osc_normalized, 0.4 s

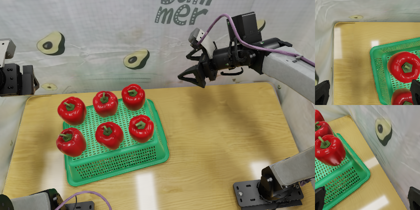R 346 -104 231, 31 79 -53, 89 -44 -13, 89. L 276 346 299, 45 -4 -89, -4 -100 2, 89. Camera -103 38 773, 51 -6 -86, -12 -99 0

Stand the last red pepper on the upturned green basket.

done
